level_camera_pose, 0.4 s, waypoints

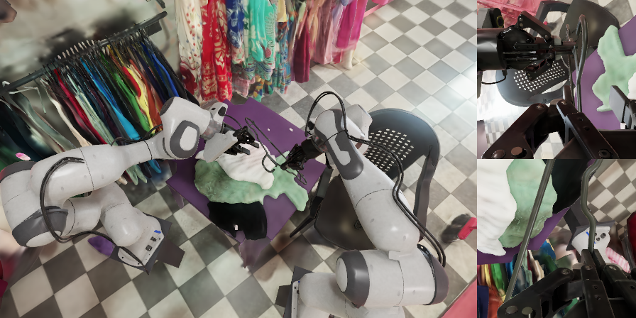R 176 955 428, -64 73 -22, -11 -38 -92, 6. L 49 870 461, 76 65 -7, -65 74 -19, 44. Camera 1292, 0 90 43, 100 0 0
R544739357436573478489462408006 L512718365576565493435574481044

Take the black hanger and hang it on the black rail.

R544738356435573476489461409000 L513717364576564493436574480044
